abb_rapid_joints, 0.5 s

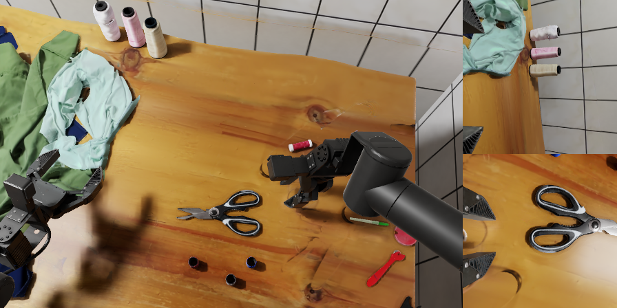R joints -86 -49 100 -97 -22 26 59, 482 -145 46, -3 30 -95, 97 26 5, 45. L joints 30 47 15 -124 44 15 0, 480 336 124, 94 -24 -26, -25 -97 -3, 108. Camera 150 -49 949, 41 5 -91, 12 -99 0
T_ROB_R: MoveAbsJ [-85.8,-49.2,99.8,-97.1,-21.7,25.8,59.2], vmax, fine, tool0;
T_ROB_R: g_MoveTo 44.9;
T_ROB_L: MoveAbsJ [30.2,47.3,14.7,-123.6,44.5,14.6,-0.1], vmax, fine, tool0;
T_ROB_L: g_MoveTo 108.0;

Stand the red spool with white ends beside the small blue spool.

T_ROB_R: MoveAbsJ [-91.4,-22.1,108.6,-71.0,-2.9,30.4,72.5], vmax, fine, tool0;
T_ROB_R: g_MoveTo 45.5;
